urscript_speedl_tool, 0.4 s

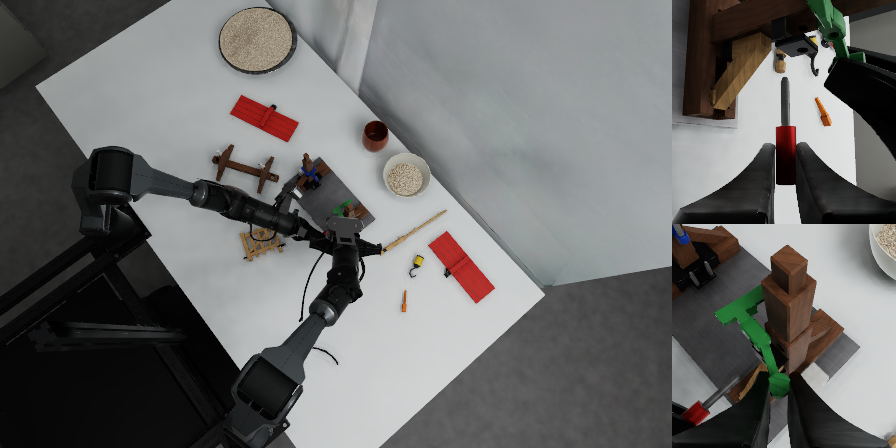R 23 1016 252, 2 73 68, 99 6 -9, 10. L -46 1042 244, 85 47 -25, 35 -85 -40, 10. Camera 1132, 0 97 26, 100 0 0

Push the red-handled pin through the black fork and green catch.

speedl(in_tool([0.000, 0.000, 0.000, 0.00, 0.00, 0.00]), a=5) # right
rq_move(255) # right
speedl(in_tool([0.000, 0.003, 0.008, -0.01, -0.02, -0.01]), a=5) # left
rq_move(255) # left
